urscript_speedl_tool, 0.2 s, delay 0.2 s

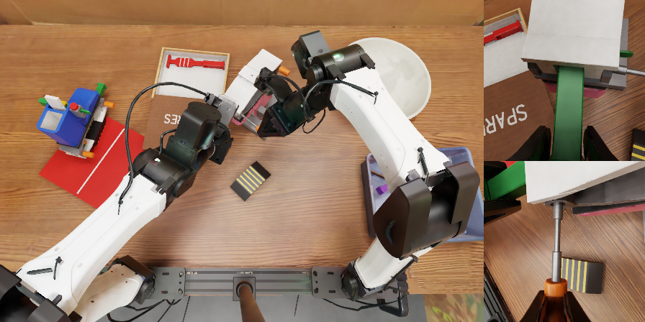R 56 626 269, -57 81 -12, 59 51 63, 13. L -44 635 280, 27 70 66, 88 10 -46, 20. Camera 816, 1 95 30, 100 -1 0

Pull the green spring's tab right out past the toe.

speedl(in_tool([-0.046, 0.045, -0.045, -0.14, 0.00, -0.02]), a=5) # right
rq_move(255) # right
speedl(in_tool([-0.002, -0.003, 0.000, 0.00, -0.02, 0.01]), a=5) # left
rq_move(255) # left
